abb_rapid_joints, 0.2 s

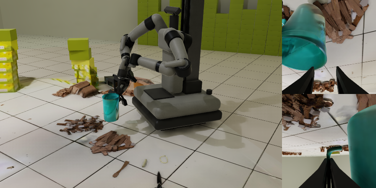R joints -54 27 -101 -94 -95 19 -49, 445 -5 174, 76 13 -64, -16 99 2, 5. L joints -22 58 -33 -140 -56 -21 -90, 406 118 301, 33 10 -94, -29 96 0, 33. Camera 848 1689 876, -33 -88 -34, -94 35 0
T_ROB_R: MoveAbsJ [-53.8,27.4,-100.5,-93.9,-94.8,18.6,-49.2], vmax, fine, tool0;
T_ROB_R: g_MoveTo 4.9;
T_ROB_L: MoveAbsJ [-21.8,58.2,-33.0,-139.6,-55.9,-21.2,-90.1], vmax, fine, tool0;
T_ROB_L: g_MoveTo 33.1;

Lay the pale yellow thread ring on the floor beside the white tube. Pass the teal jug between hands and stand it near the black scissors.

T_ROB_R: g_MoveTo 0.0;
T_ROB_L: MoveAbsJ [-21.5,57.7,-33.3,-138.2,-57.2,-21.2,-89.0], vmax, fine, tool0;
T_ROB_L: g_MoveTo 34.1;
